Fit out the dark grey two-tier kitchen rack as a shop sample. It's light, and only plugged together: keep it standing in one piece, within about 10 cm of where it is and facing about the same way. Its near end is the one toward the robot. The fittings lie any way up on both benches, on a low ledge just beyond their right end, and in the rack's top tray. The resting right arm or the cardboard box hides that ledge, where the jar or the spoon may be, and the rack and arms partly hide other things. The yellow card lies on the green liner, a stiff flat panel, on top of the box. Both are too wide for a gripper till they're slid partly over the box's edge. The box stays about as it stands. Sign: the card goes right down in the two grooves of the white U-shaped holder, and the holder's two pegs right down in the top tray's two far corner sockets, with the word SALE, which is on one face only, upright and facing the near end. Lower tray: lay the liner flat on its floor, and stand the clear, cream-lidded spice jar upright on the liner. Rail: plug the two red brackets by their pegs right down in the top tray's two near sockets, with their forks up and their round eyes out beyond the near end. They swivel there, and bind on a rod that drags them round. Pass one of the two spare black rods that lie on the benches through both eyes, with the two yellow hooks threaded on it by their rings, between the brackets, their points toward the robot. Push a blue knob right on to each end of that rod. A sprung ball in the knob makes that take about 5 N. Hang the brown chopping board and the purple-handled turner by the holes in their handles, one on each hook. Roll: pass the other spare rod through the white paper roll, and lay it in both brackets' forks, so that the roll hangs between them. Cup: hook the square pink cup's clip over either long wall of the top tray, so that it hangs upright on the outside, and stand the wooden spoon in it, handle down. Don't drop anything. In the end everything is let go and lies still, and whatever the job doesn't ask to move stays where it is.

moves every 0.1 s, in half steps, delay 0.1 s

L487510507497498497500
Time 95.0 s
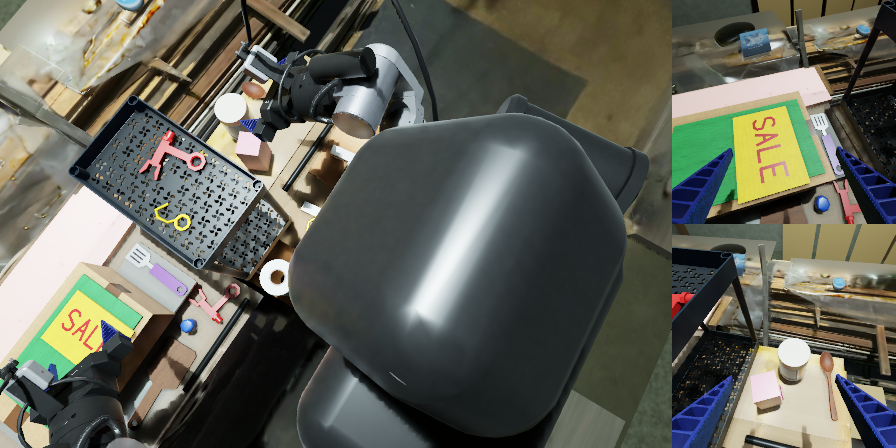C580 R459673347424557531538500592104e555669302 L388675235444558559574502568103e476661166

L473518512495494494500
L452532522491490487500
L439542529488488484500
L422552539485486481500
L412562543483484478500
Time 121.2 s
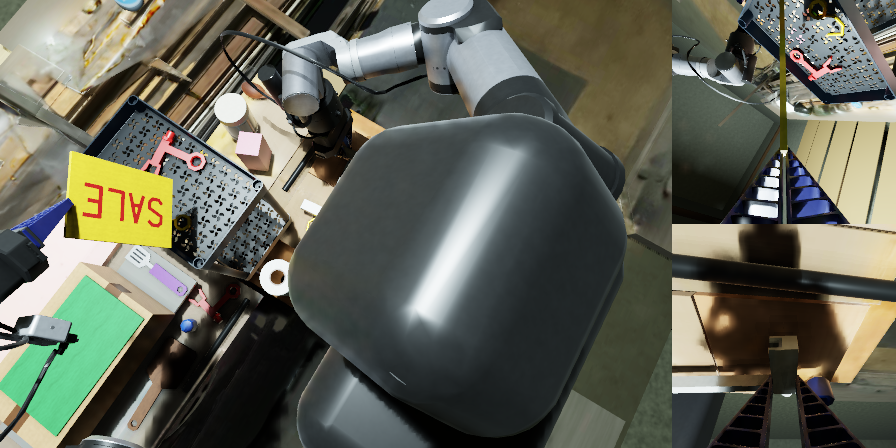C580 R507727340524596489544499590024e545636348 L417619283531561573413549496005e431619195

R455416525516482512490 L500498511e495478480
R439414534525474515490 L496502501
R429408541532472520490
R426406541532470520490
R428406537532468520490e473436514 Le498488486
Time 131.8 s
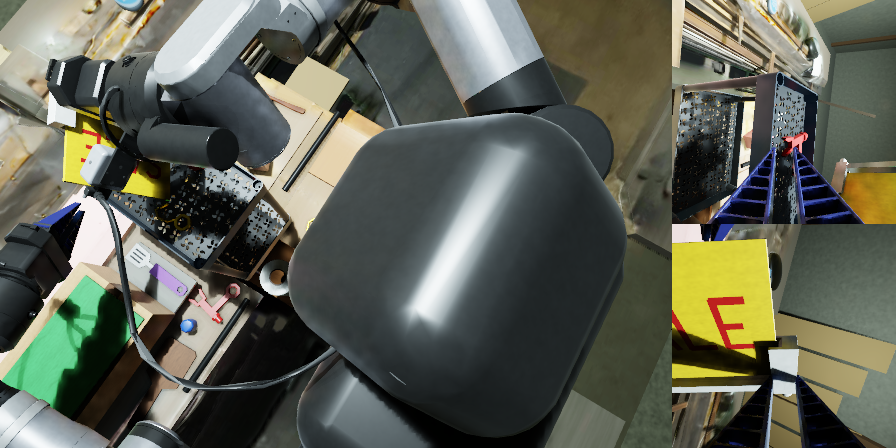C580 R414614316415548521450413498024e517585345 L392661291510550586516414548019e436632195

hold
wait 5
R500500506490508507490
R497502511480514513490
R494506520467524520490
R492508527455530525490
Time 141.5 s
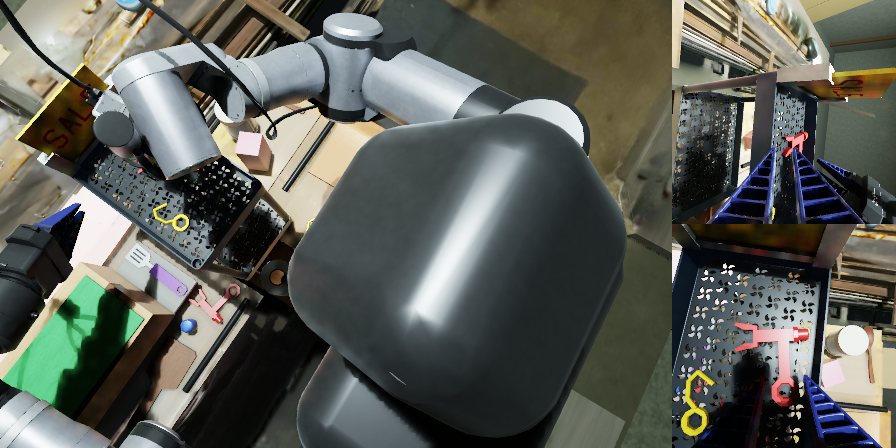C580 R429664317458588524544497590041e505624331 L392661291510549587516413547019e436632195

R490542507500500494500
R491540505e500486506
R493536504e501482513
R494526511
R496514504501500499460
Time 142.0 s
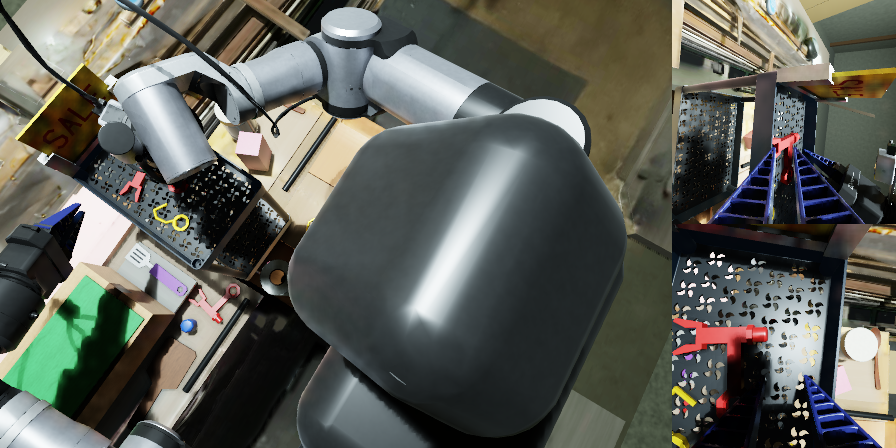C580 R426673318460589524544496590041e505623331 L392661291510549587516413547019e436632195

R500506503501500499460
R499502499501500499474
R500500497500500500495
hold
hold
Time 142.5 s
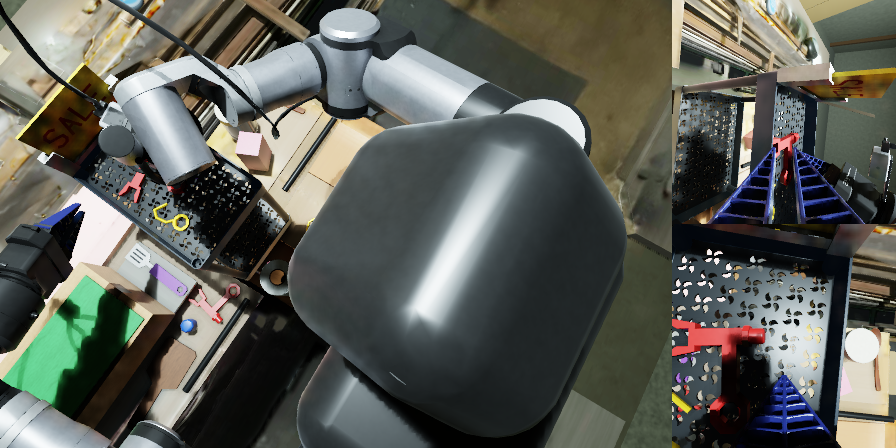C580 R426674318461589524544495590000e505623331 L392661291510549587516413547019e436632195

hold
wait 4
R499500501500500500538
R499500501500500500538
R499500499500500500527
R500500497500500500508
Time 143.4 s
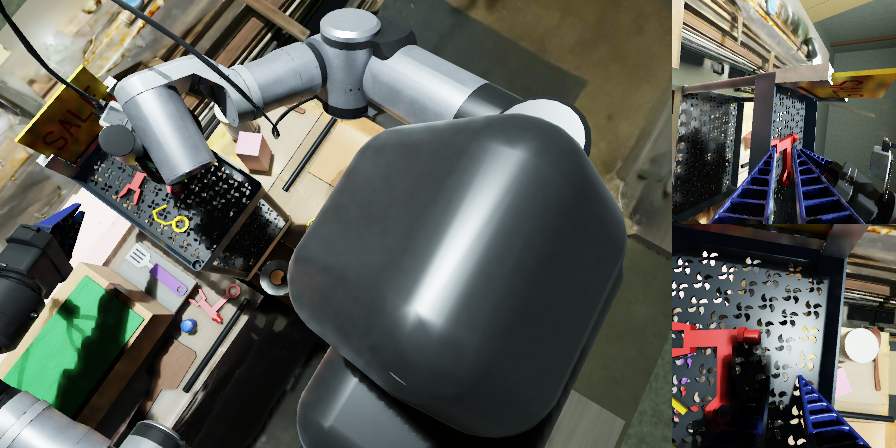C580 R426674319461589524544495590033e505623331 L392661291510549587516413547019e436632195

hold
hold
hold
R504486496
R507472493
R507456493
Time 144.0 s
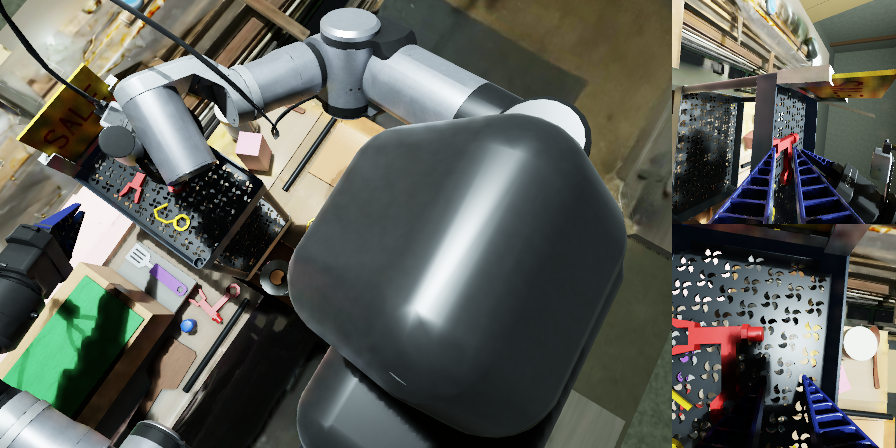C580 R427673318461589524544495590038e505622331 L392661291510549587516413547019e436632195

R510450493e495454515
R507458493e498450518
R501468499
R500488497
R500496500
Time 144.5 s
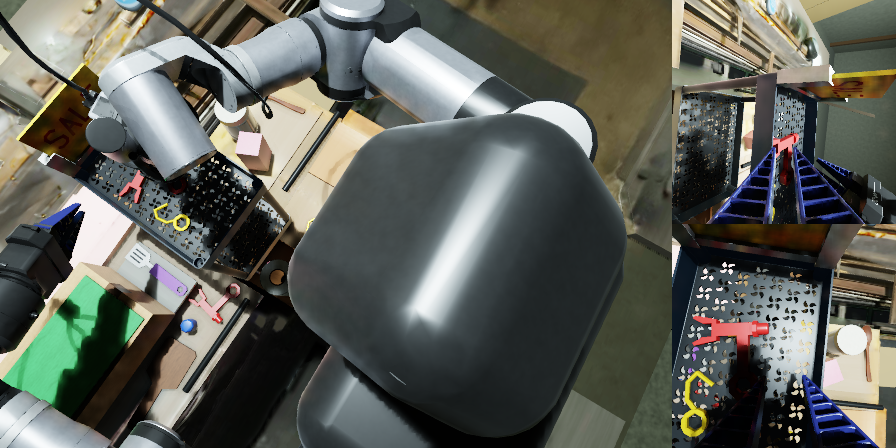C580 R429664317461589524544495590038e504615334 L392661291510549587516413547019e436632195

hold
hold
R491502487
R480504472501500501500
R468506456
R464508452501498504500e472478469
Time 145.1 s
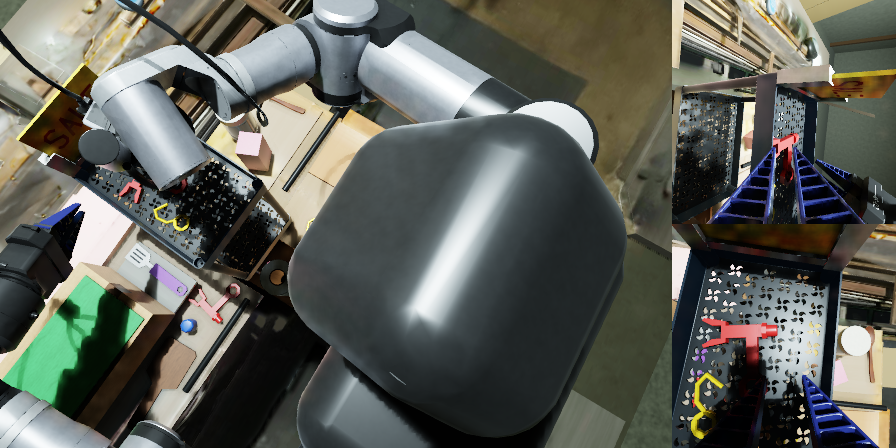C580 R426664313460588525544495589038e502614331 L392661291510549587516413547019e436632195

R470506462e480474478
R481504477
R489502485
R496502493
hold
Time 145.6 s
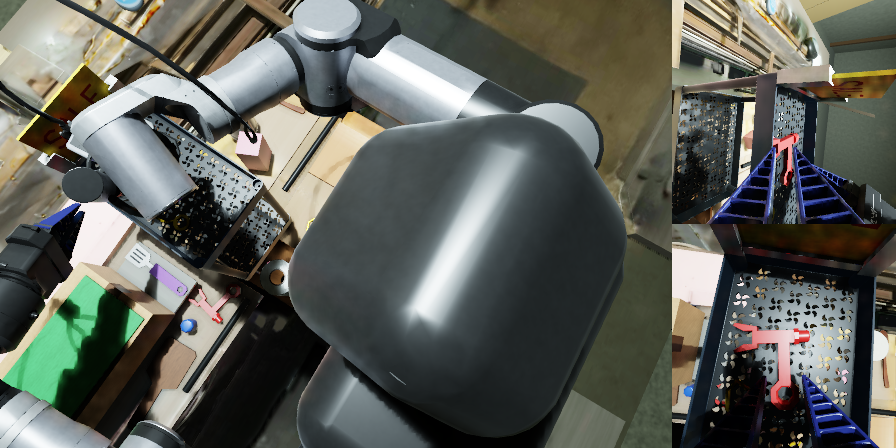C580 R421665306459588525544495590038e498611326 L392661291510549587516413547019e436632195

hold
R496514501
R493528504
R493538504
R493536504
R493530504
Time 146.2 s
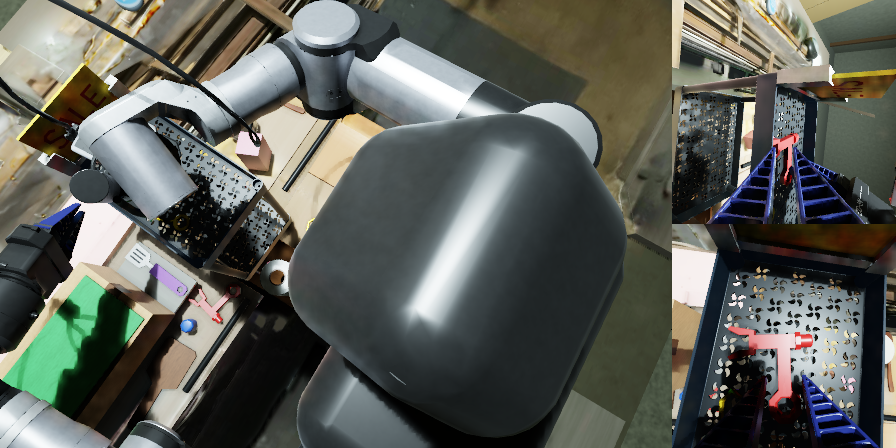C580 R419670307458587525544495590038e498613326 L392661291510549587516413547019e436632195

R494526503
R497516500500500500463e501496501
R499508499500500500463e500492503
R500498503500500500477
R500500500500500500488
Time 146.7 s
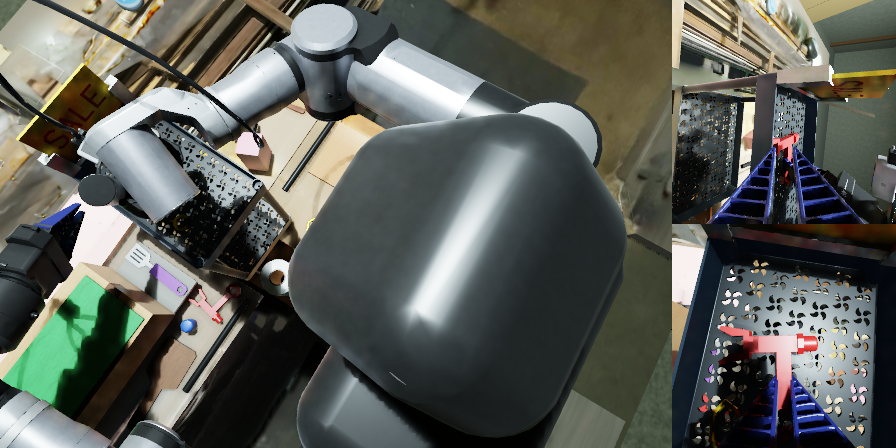C580 R418674307459588525544495590014e498614325 L392661291510549587516413547019e436633195

R499500501500500500488
R500500500500500500488
R499498499
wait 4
R501480499 L505510493497492494520
R503458497 L508520488498482489520
R510440496494500505490 L514536477495470483511
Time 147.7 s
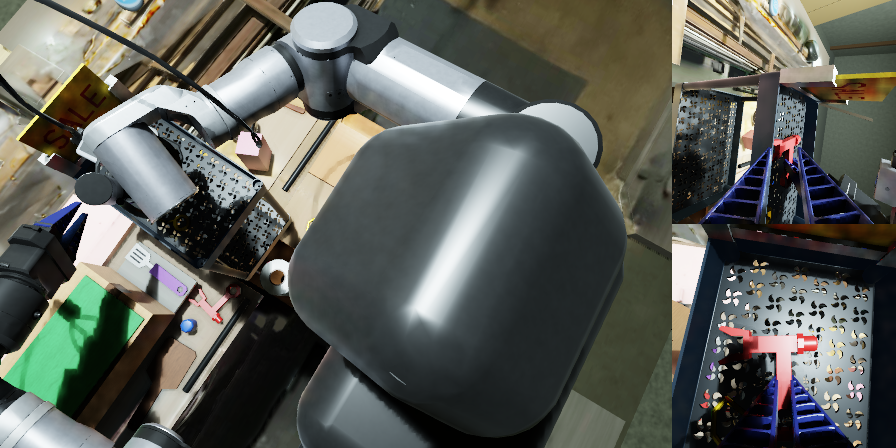C580 R419672307459588525544495590014e499613327 L392662291508549587511413548032e437635192

R519436497487502509490 L520544468494460476500
R537452493471504516490 L529556460491450470500
R553470489458504522490 L534564458491444467500
R571478489448506529490 L540568458493446466500
R579474482441508533490 L540568458492446464500
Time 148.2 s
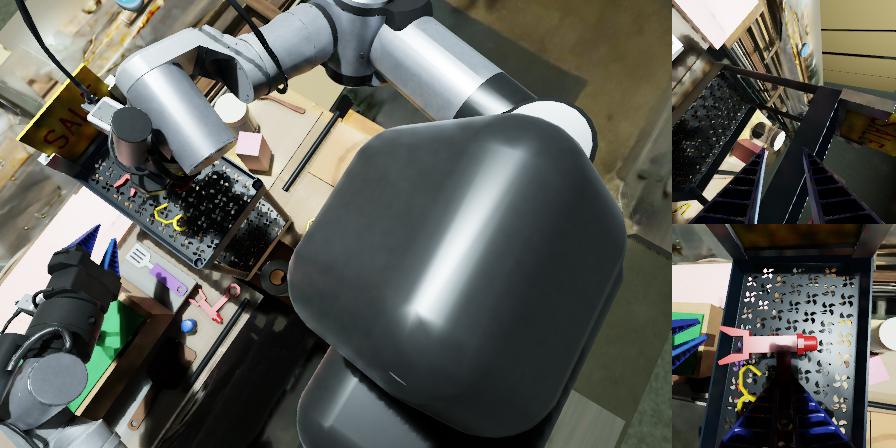C580 R428660305447585505546523586014e512615339 L397676282484556581464420548038e448646175

R584474482438508533490 L537566458492444464500
R583472484436508534490 L538564459492442464500e565552494
R585474487438508533490 L541566459493442463500e570560511
R587476488438508533490 L536560459494442464500
R585476489439510531490 L534564458493442463500
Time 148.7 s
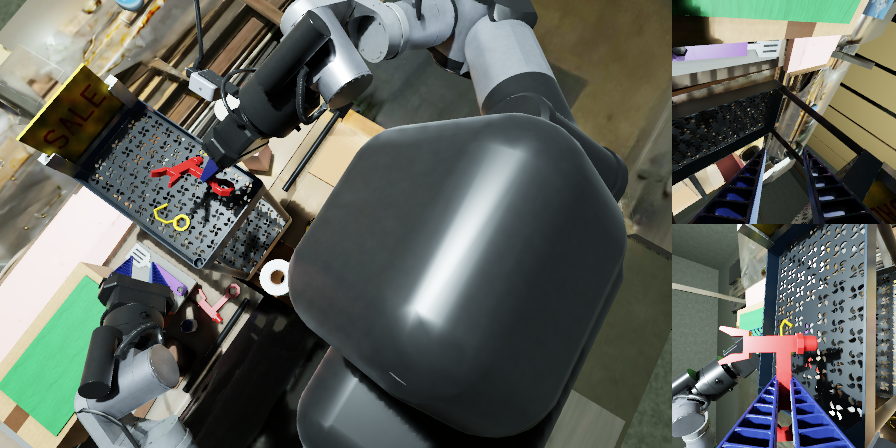C580 R448652300424555466533578553014e555630351 L405694270466571561420444520038e464657171

R584478494439512529490 L534564460492442461500
R574480495445510526490 L533566459492442461500
R564484498450510522490e604564385 L533564459492440464500
R547494501461508517490 L534566458490440463500e545528549
R538504503471508513490 L536568459492442461500e533520548
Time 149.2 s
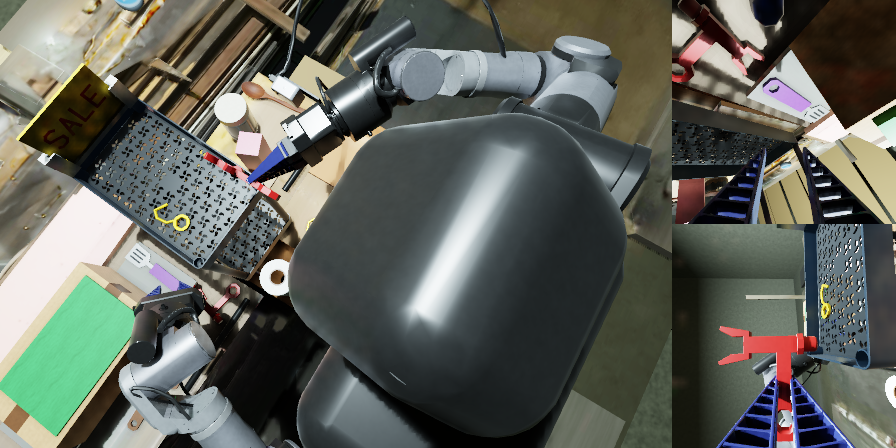C580 R466646296412514454512599507014e591642332 L414712258466587535407475473038e476666180

R521520502484506506490 L530564459493444466500
R508536503493502501490 L526558460493448469500
R503526500 L521546470494458473500
R500514500 L515538475494466479500e482496501
R500506500 L511526485496476484500e474492486
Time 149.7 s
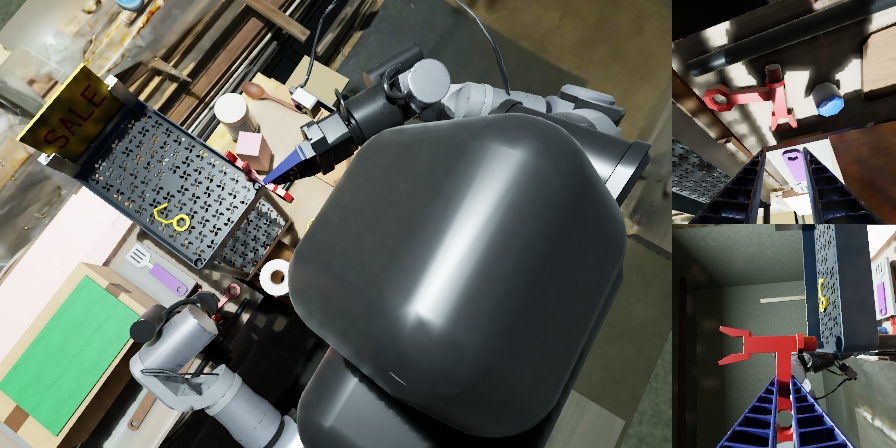C580 R470650297411505455507600496014e596650319 L421726249481597517425497434038e482669189

L506518486496486490500
L503508494499494496500
hold
hold
hold
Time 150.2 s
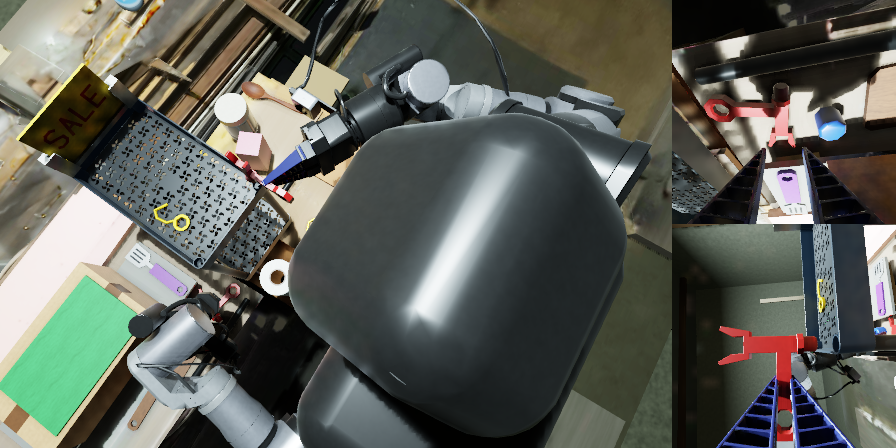C580 R470651297411505455508600496014e596650318 L422730247486598514431500427038e479668188

R501504499
R501508499
R501512499499500501490
R501514499
R503514500499498501490
R503512500
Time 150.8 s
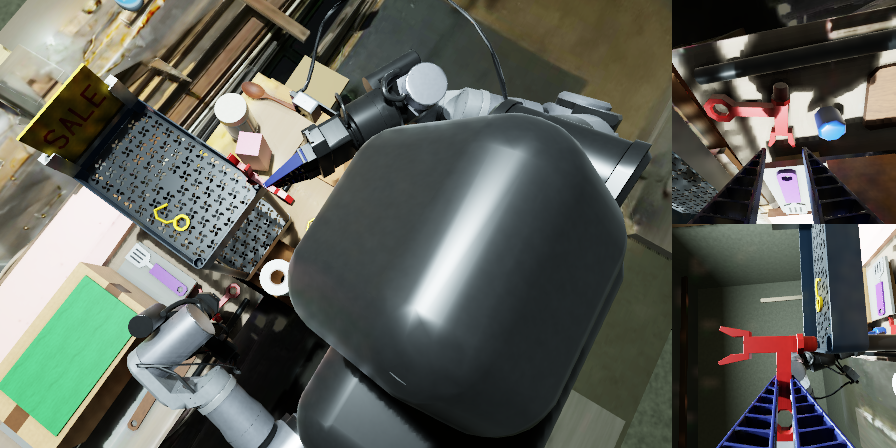C580 R471653296411504454506600496014e596651316 L422730247486598514431500427038e479668188

R501512501
R500510500
R500510500
R501510499
R501508499
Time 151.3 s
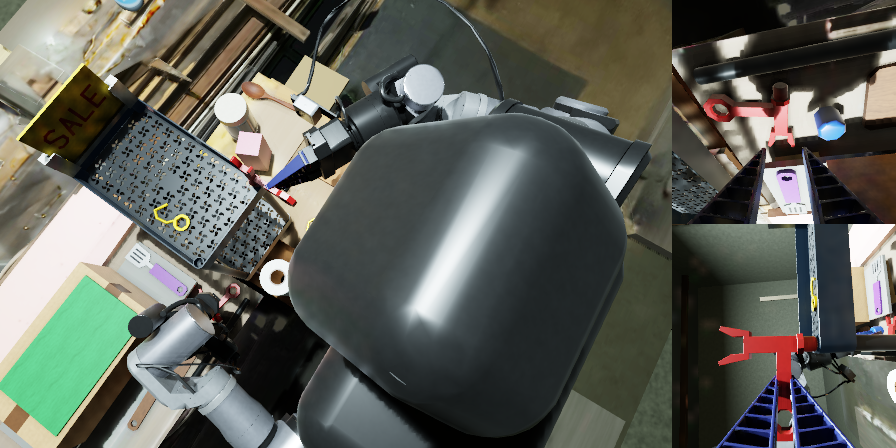C580 R471656296411503454506600496014e595652315 L422730247486598514431500427038e479668188

R501510499
R501512499
R503512500
R501512501
R500512500
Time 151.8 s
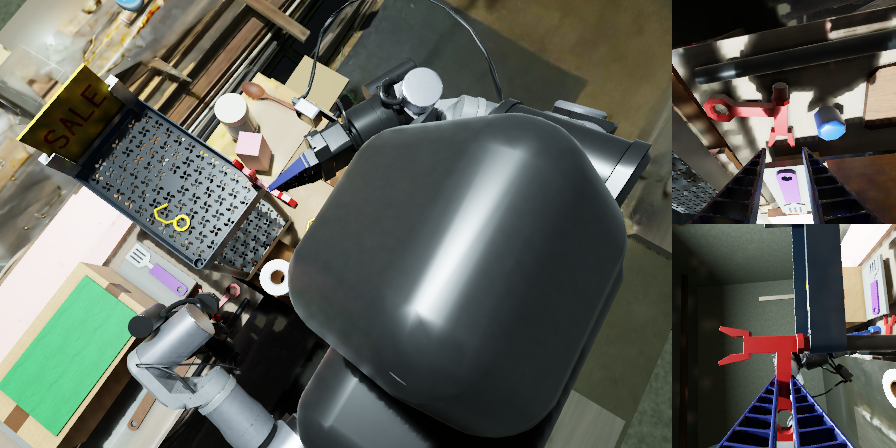C580 R471658296411503454506600496014e595653314 L422730247486598514431500427038e479668188

R501512499
R501512499
R503514500
R503518500
R501516501
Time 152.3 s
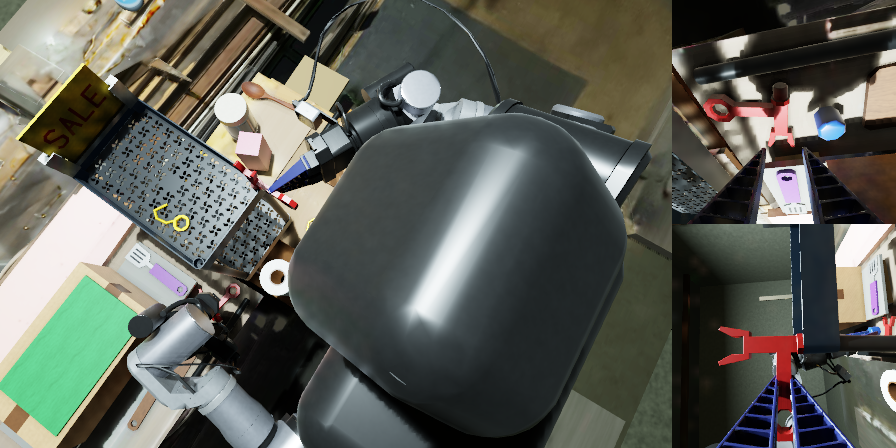C580 R471660296411502454504600496014e594654312 L422730247486598514431500427038e479668188

R500500500500500500490
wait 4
L501516504499502501500
L501534507496504501500
L505542506496504501500
L503540506e486494494
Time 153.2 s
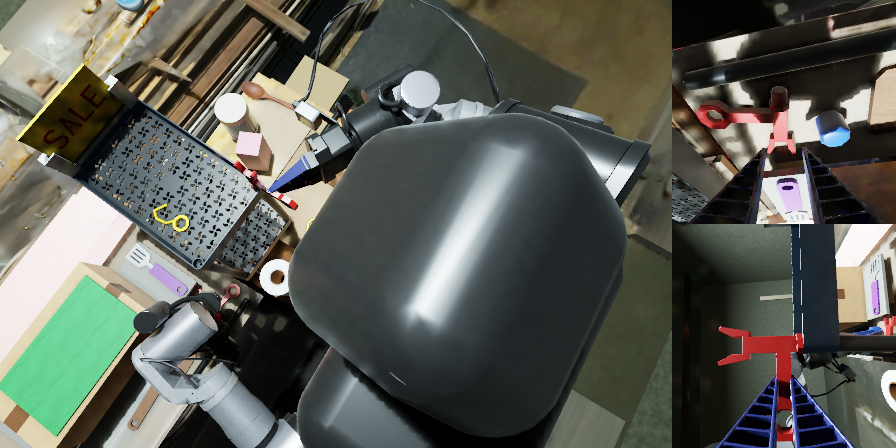C580 R471660296411502454504600495014e594654312 L422734247485598513430498428038e479668188

L504536504e482494489
L500532500
L501516504499502499461
L501506501499502499461
L503500503500502500476
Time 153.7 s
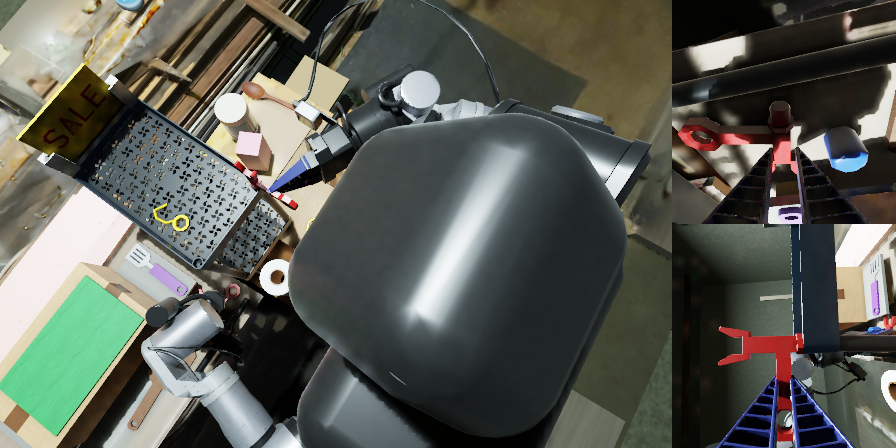C580 R471660296411502454504600495014e594654312 L422740248485598512430498429020e477668187

L503502500500500500485
L503502500500500500485
L503500500500500500485
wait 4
R500502500500500500520
R500502500500500500520
R500500500500500500515
R499496499
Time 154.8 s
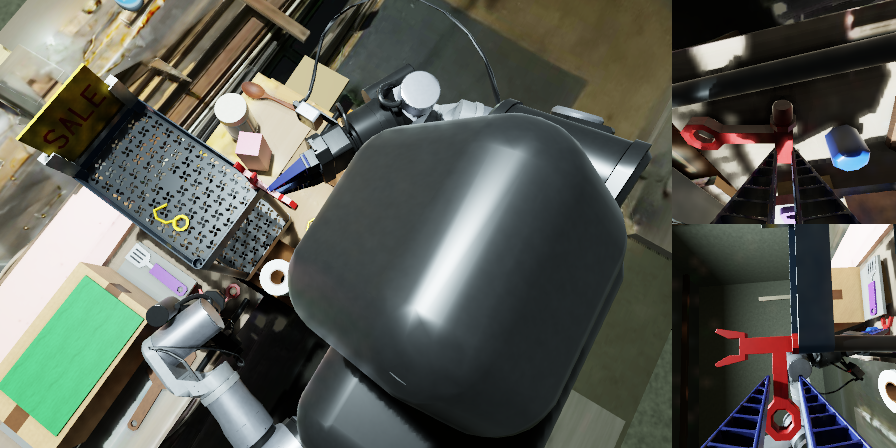C580 R471661296411502454505600496031e595654312 L422740248485598512429498429015e477668187

R499496499
R499494499
R499494499
R517494509 L500480500
R537494520 L501458499
R550492528500498500522 L497448500
R551488529503496500522 L497448500
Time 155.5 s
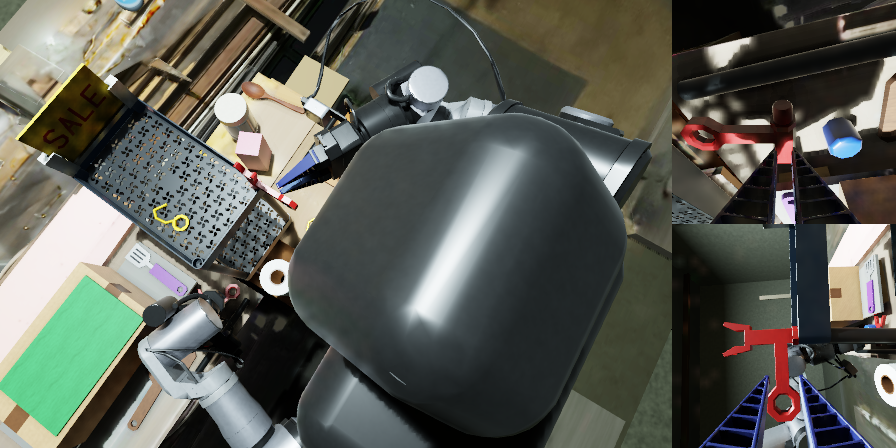C580 R476660298412502453505600496037e597652312 L423735248485598512429498429015e476667187

R526472514510490499512 L496464501
R501456499514482498500 L494480503e479490489
R477430481521470499500 L496494501e481490488
R466416472527462500500 L496496501
R458402463531456498500
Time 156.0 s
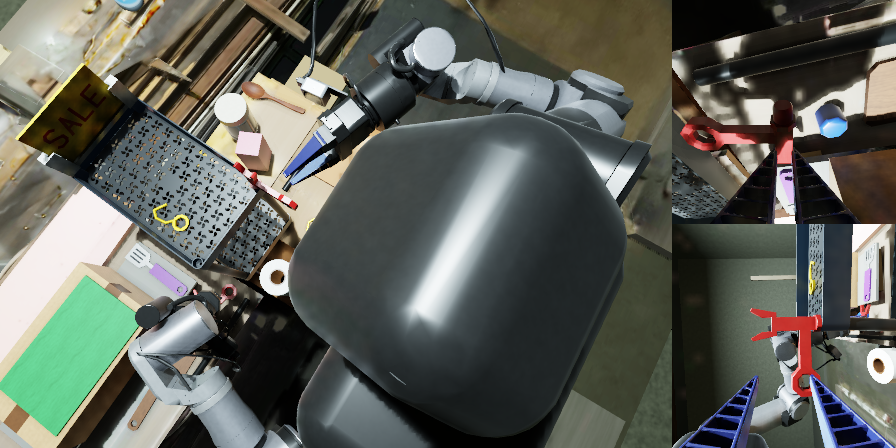C580 R479650299421511440508599508053e593645325 L423730248485598512429498429015e473666185

R455398460533454497500e365442627
R453394461534454499500e340432607
R455396463533454500500
R455398463534452499500 Le489494494
R452400463536454497500 Le488494492
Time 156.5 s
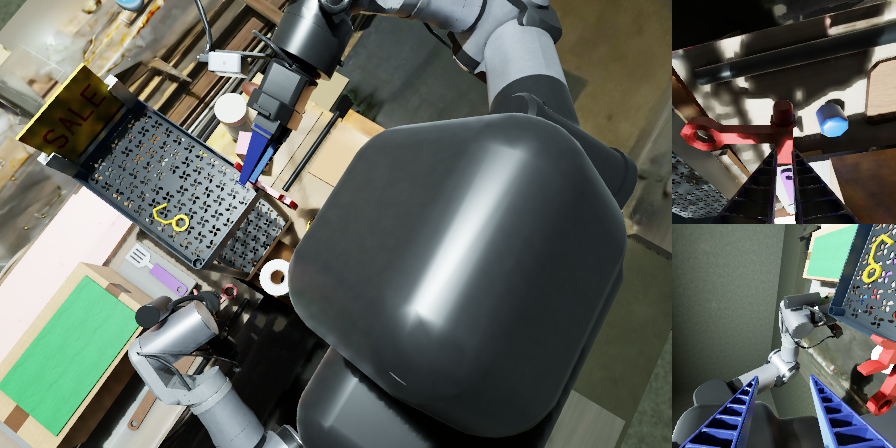C580 R468626289451535420503592538053e557627351 L423729248485598512429498429015e473666185

R442406461540458502500
R437414461545460505500
R431444466551470511500
R429468470550478516500
R430510477551492523500
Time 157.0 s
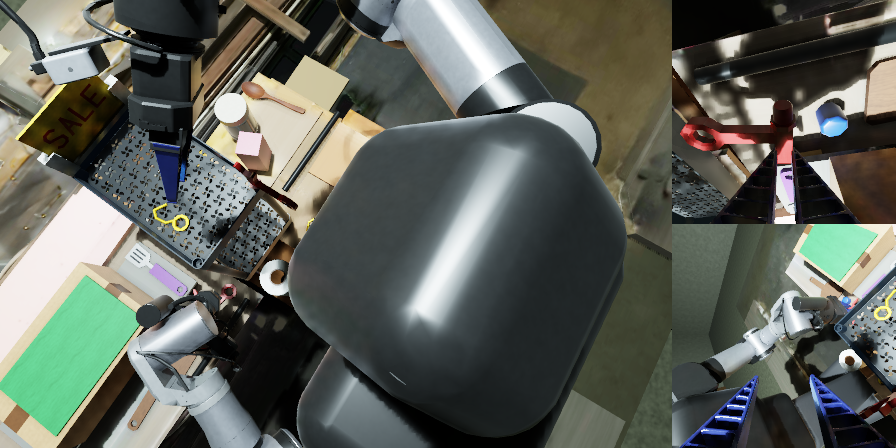C580 R452608281475566429482569570053e517599346 L422729248485598512429498429015e472665184

R428538484551502532500
R442568491548510535500
R451584491545516534500e509504510
R472602499538522533500e519520521
R487612504533526532500
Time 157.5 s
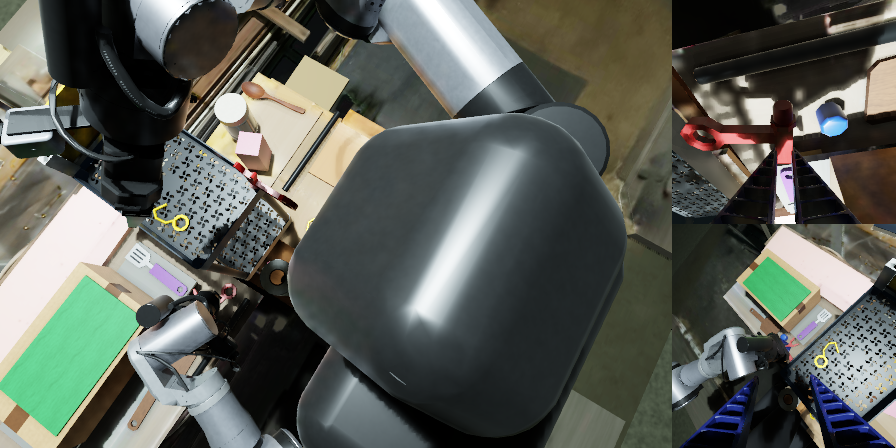C580 R434622280447578466479526594053e510593341 L422729248485598512429498429015e472665184

R506620503524528529500 Le490494495
R517624504519530526500 Le489494494
R522618504513528523500
R525612501510524520500e487598477
R521594502508520514500e488592473
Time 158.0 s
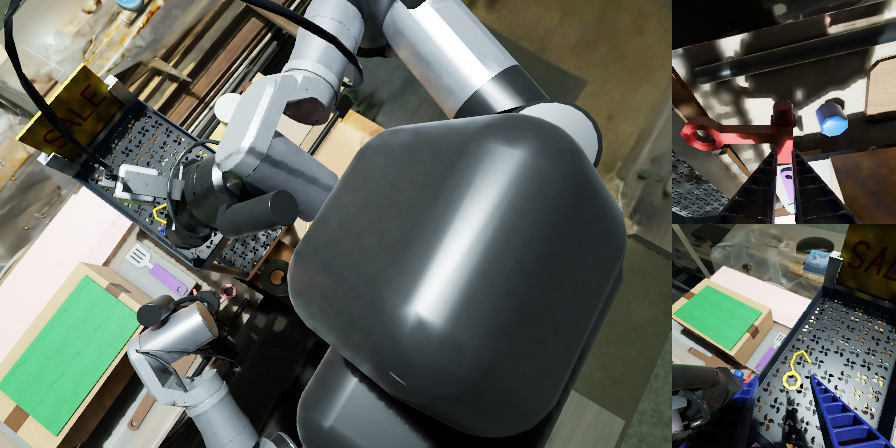C580 R432650285422562501506505600053e512606342 L422729248485598512429498429015e471665183

R520582498505516509500
R511552500507512507500
R513542499504508504500
R504520499
R506512497
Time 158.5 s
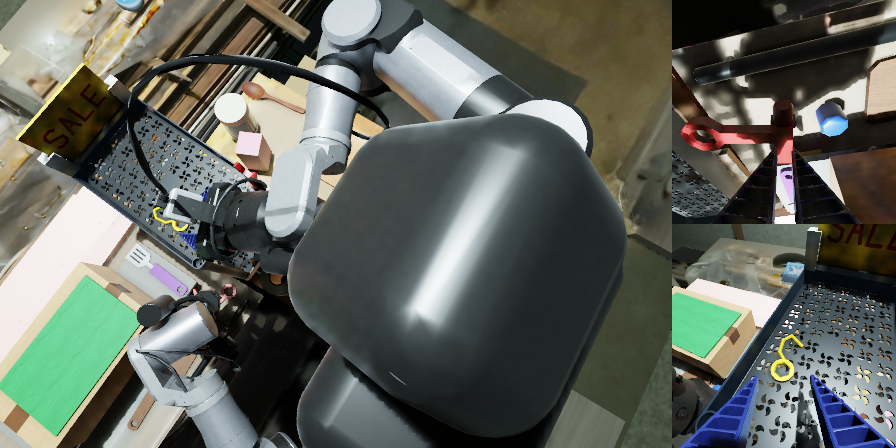C580 R435664286417554514519502598053e510621337 L422729248485598512429498429015e471665183

hold
hold
R503500497
R503500497
hold
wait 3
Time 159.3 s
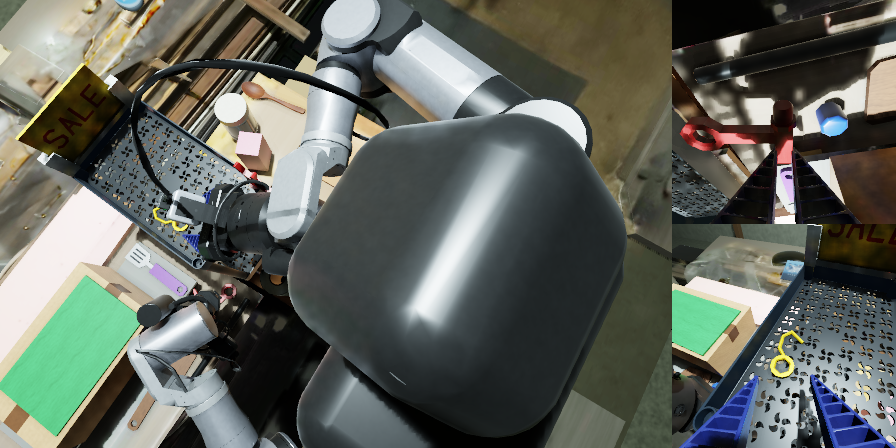C580 R435665285417555514519502598053e510622337 L422729248485598512429498429015e471665183

hold
R497504500
R493508501
R492510500
R492510500
R493510498
R492510500
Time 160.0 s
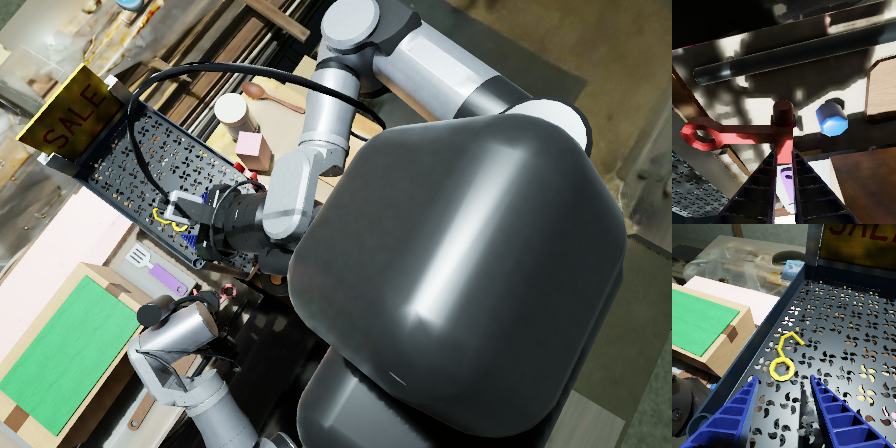C580 R434667286417554515519502598053e510622337 L422729248485598512429498429015e471665183

R493512498
R493512498
R493510498500502500500
R492510500
R492512500e496496498
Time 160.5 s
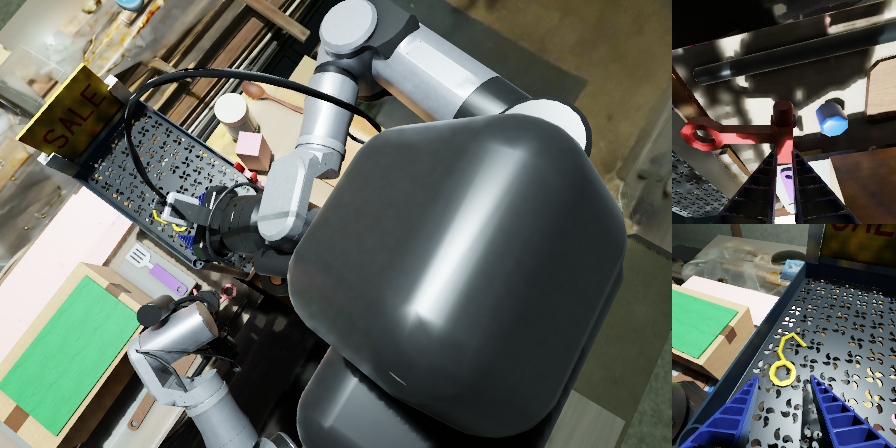C580 R432669286417554515519502598053e509623336 L422729248485598512429498429015e471665183

R492512500e497496500
R493508498
R493510498
R494510497
R496512498
